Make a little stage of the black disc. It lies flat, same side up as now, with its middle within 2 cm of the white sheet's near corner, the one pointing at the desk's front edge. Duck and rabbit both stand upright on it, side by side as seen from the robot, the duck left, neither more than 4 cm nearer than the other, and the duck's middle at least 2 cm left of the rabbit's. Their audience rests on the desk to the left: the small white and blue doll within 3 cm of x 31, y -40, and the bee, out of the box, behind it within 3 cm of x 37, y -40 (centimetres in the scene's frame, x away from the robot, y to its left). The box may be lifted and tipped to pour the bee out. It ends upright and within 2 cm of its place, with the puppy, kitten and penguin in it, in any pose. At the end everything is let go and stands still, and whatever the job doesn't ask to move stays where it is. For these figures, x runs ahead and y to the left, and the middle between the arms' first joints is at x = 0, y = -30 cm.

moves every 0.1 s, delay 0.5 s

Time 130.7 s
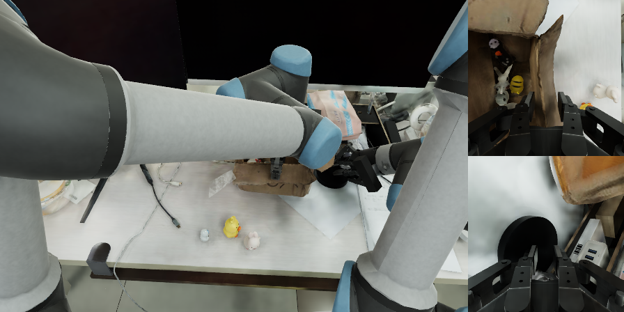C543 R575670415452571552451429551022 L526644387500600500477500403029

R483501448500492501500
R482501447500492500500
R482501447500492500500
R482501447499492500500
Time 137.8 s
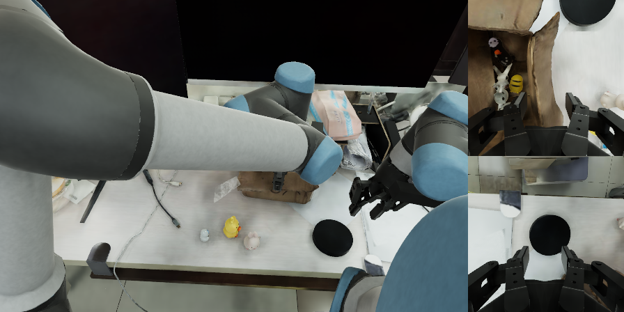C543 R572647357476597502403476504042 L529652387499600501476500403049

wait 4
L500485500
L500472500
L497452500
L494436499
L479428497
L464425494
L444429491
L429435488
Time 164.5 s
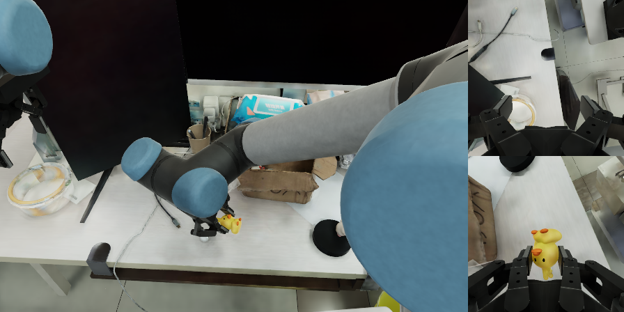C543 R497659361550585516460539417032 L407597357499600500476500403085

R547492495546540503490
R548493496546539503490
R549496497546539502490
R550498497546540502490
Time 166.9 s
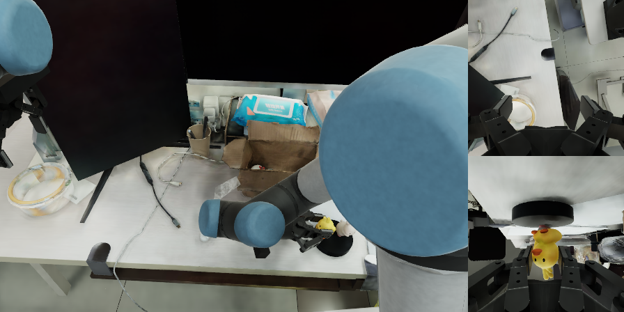C543 R555664360590539518482496598032 L407597357499600500476500403085

R500501500500500499516
hold
hold
hold
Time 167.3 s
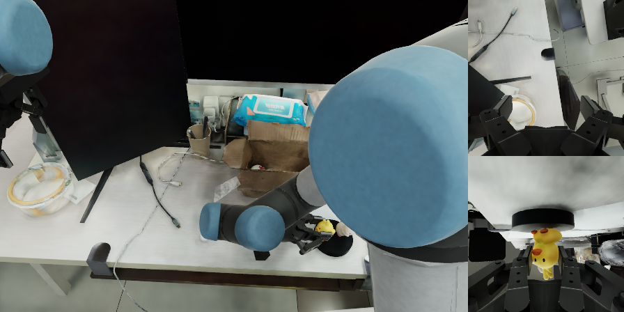C543 R555665360590539519482495598032 L407597357499600500476500403085

hold
hold
hold
hold
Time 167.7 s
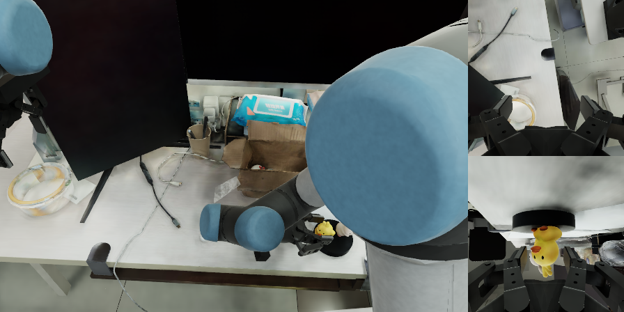C543 R555666360591538518482496598048 L407597357499600500476500403085

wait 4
R490495498
R479490497
R471481497
R466474498
R471471503497496504500
R477470507493492507500
R483460520486483515500
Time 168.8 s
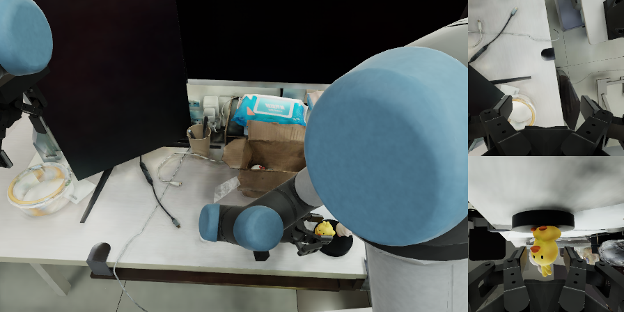C543 R554665360591538519482496598048 L407597357499600500476500403085

R486451531480475521500
R488442541474468526506
R489435548471463529506
R489438552469460531508
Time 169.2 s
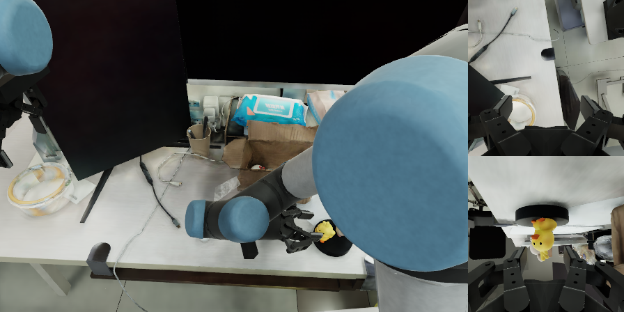C543 R547660359590539519481496598048 L407597357499600500476500403085

R489441555467457533508
R488451558466454535500
R488459561465453537500
R487473563465452538500
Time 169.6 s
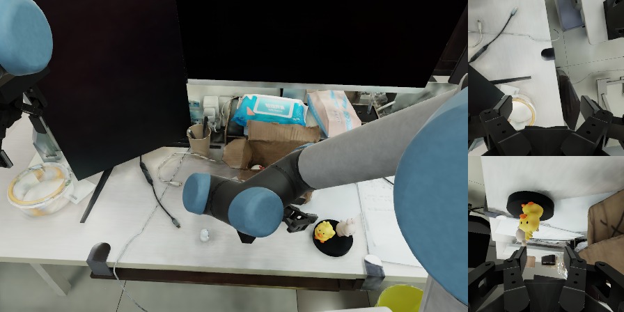C543 R542649366577558527462509592048 L407597357499600500476500403085

R487485563466452539500
R487496561467453538500
R488504558468456537500
R491508549473463531500
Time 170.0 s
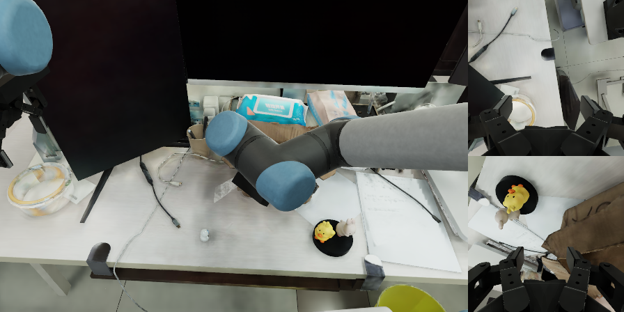C543 R540639376556578527437519576055 L407597357499600500476500403085

R493509541477470526500
R496507528484480518500
R498505518490488512500
R500504510495493507500
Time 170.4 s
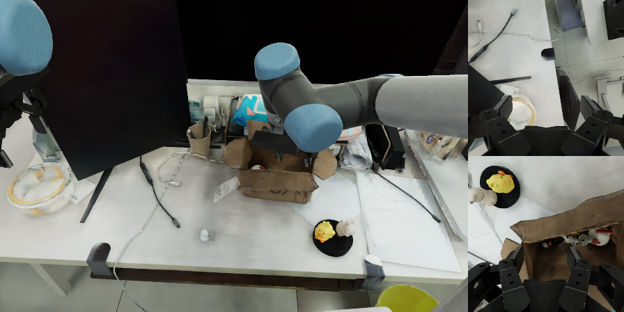C543 R535635392517598512407512535056 L407597357499600500476500403085

R501503505497497503500
R501502502
R501502501
hold
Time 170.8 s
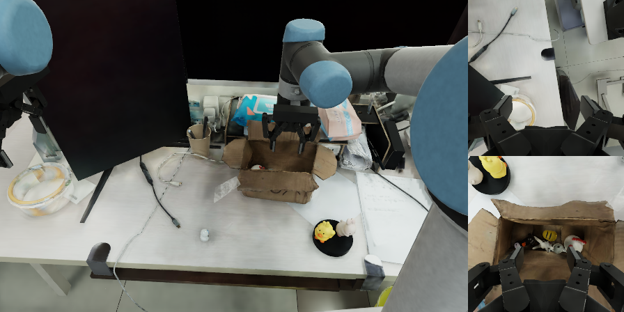C543 R533637400497600495401497511056 L407597357499600500476500403085

hold
hold
hold
hold
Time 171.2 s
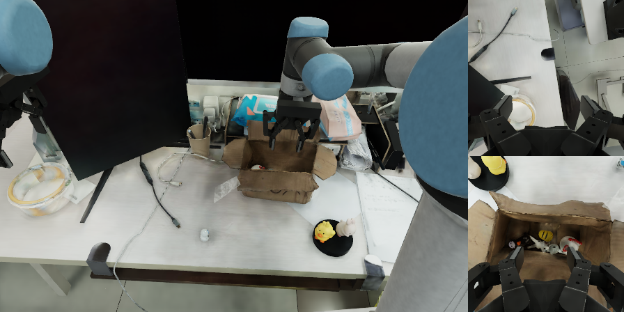C543 R533637401494600492400495508056 L407597357499600500476500403085

hold
R500515500500501502487
R499530499499502503487
R498549497499502503486
R496563495499501503490
R495570494499501502494
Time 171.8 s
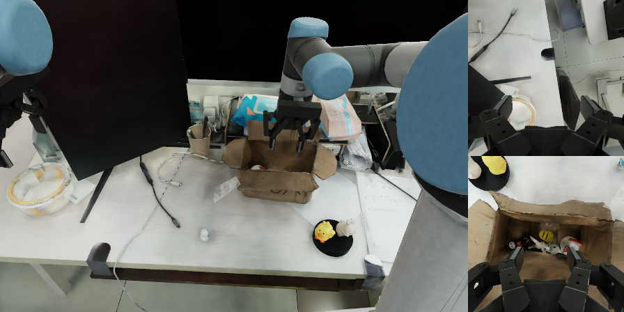C543 R533637402494599492400495508056 L407597357499600500476500403085

R494574493
R494564493
R495555493
R495544494
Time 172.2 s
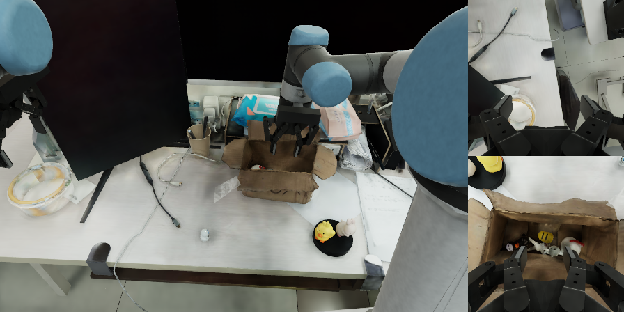C543 R533645402492599491401493510043 L407597357499600500476500403085

R495537494
R495533494
R495531495
R496524495
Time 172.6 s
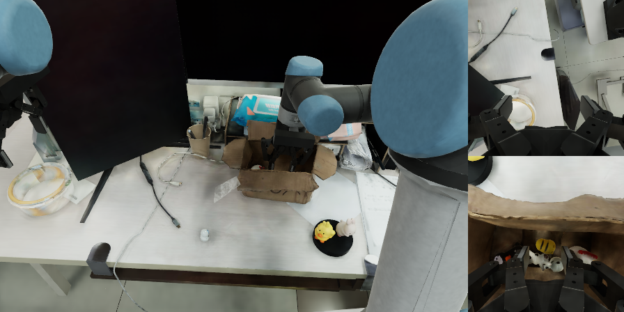C543 R532661401491599491401492510041 L407597357499600500476500403085

R497516496
R498510500503499500500
R499506504506499499500
R499504507509499499500
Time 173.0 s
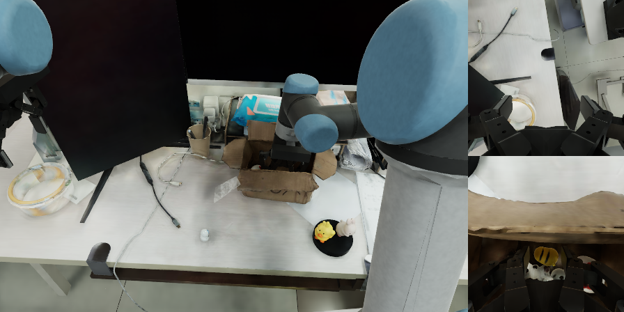C543 R531670400491599491401492510041 L407597357499600500476500403085

R499503509511499498500
R499503506509500499500
R499502504506500499500
R499501501503500500500
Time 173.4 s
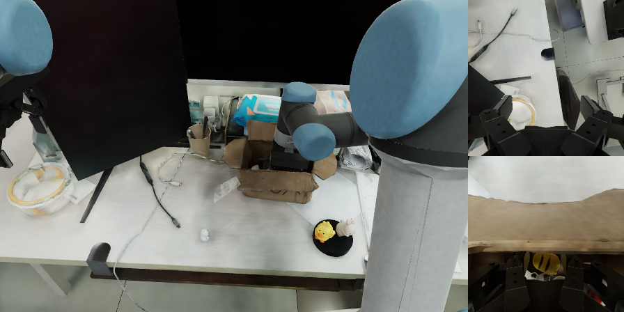C543 R531673400491599492401492510041 L407597357499600500476500403085

R499500499
R499500498501499500460
R499500498500499500460
R499499498500499500460
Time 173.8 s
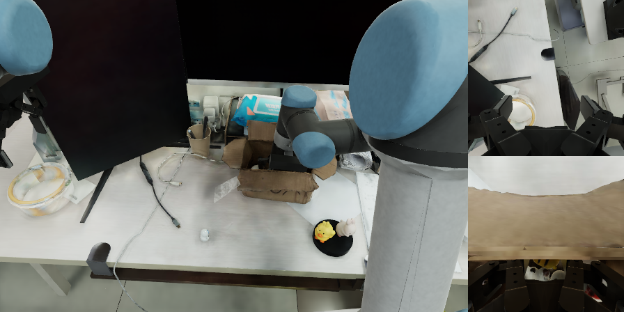C543 R531674402492600500401492509041 L407597357499600500476500403085

R499499499
R499499499500500500466
R499499499500500500466
R499499500500500500466
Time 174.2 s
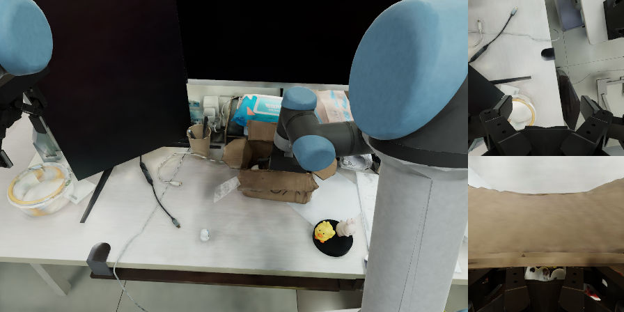C543 R531674402492600502401492509041 L407597357499600500476500403085

hold
hold
hold
hold
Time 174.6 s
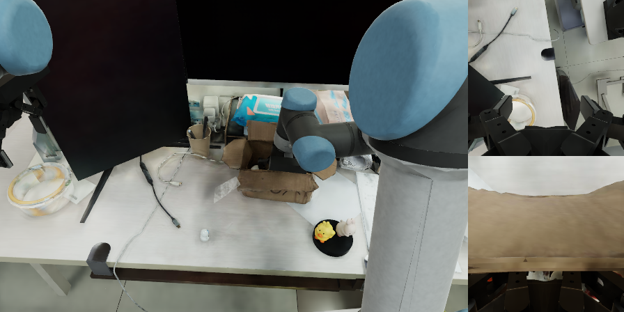C543 R531674402492600502401492509034 L407597357499600500476500403085

R500490500
R500482498
R501472498
R502465498
R504450499
R505437500
R507424501
R508416501
R508422501
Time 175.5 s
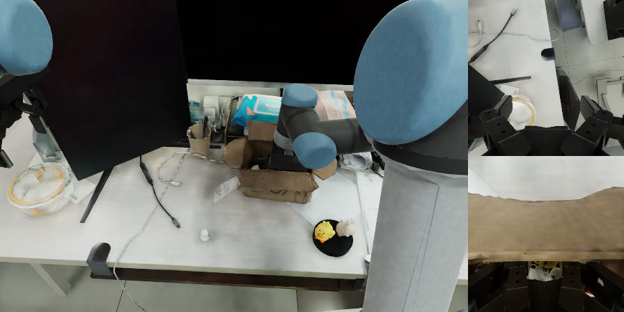C543 R531670401492600501401492509034 L407597357499600500476500403085

R508431501
R506452501
R505469501
R503483501
